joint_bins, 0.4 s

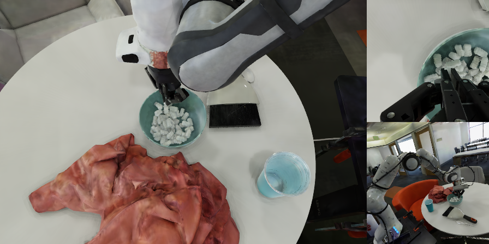R joints -23 47 9 -94 -11 140 -56, 661 -167 71, 0 0 -100, -73 68 0, 7. Camera 599 162 606, 3 -45 -89, -100 -7 0

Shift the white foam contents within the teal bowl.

129 129 127 129 128 128 128 60
